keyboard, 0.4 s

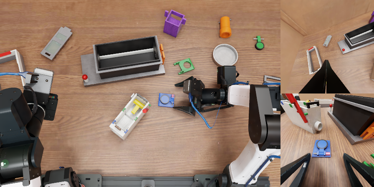R 143 875 275, -88 46 13, 11 -6 99, 81. L -257 633 226, -12 57 81, 94 34 -10, 0. Camera 895, 1 95 31, 100 -1 0

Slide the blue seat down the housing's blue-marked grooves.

-
